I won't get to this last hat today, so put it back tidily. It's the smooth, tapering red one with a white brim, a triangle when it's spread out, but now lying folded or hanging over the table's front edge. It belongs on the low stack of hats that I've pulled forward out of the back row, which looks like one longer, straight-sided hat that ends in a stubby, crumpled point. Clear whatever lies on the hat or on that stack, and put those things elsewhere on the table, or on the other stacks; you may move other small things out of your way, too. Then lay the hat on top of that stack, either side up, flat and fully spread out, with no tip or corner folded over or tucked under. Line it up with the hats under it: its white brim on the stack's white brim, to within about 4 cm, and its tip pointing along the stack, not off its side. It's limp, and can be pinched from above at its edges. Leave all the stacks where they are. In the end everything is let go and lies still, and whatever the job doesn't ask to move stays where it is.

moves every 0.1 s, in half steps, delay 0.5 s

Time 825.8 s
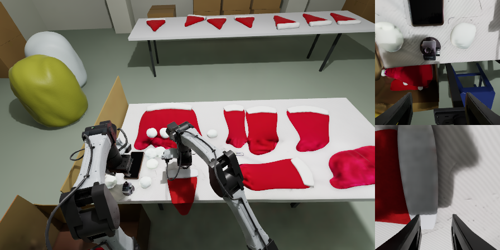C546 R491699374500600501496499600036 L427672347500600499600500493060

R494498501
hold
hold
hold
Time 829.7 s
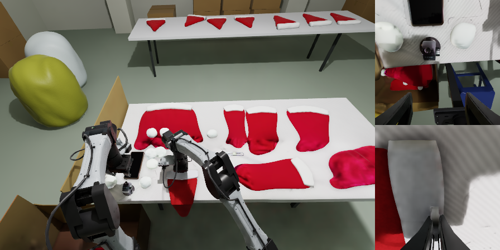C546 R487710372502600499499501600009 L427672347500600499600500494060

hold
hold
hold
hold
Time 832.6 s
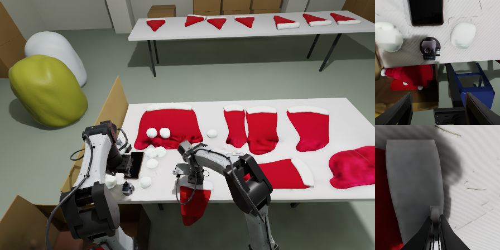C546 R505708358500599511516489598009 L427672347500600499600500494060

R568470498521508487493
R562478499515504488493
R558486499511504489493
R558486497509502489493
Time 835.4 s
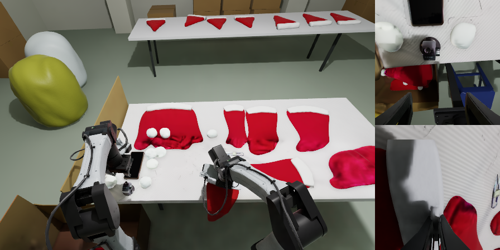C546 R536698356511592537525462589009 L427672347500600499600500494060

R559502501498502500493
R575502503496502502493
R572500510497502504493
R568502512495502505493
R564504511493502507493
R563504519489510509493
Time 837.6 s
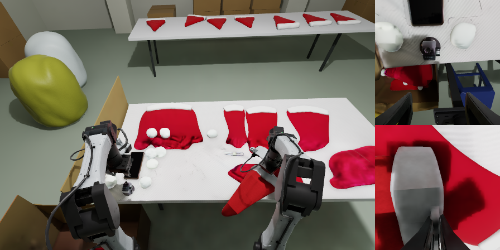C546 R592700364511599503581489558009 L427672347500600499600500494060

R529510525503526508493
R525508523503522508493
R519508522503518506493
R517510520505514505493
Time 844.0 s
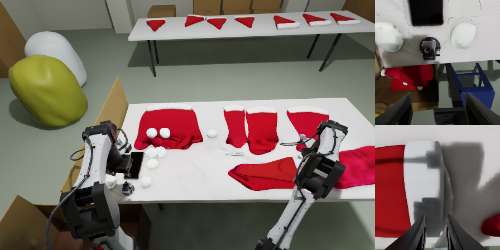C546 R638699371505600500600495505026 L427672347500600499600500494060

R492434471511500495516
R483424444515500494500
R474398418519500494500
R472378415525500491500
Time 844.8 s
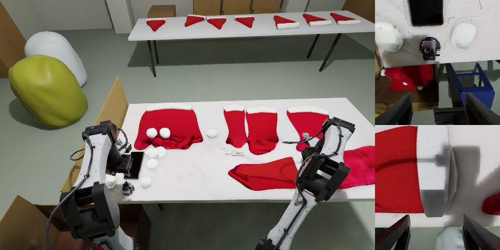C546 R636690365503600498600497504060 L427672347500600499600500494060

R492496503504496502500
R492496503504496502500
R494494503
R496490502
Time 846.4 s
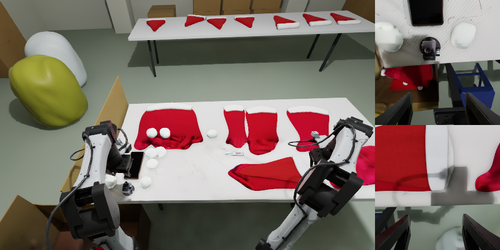C546 R632674354508599509600492503060 L427672347500600499600500494060

hold
hold
hold
hold
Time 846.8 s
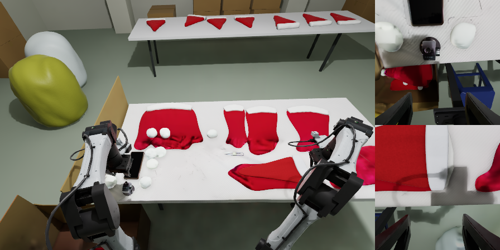C546 R632674354508599509600492503060 L427672347500600499600500494060

hold
hold
hold
hold
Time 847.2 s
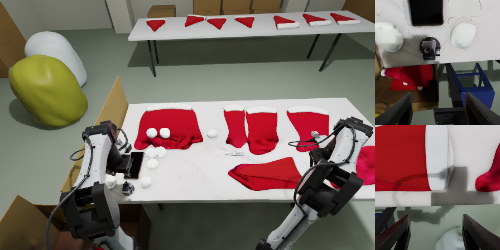C546 R632674354508599509600492503060 L427672347500600499600500494060

done
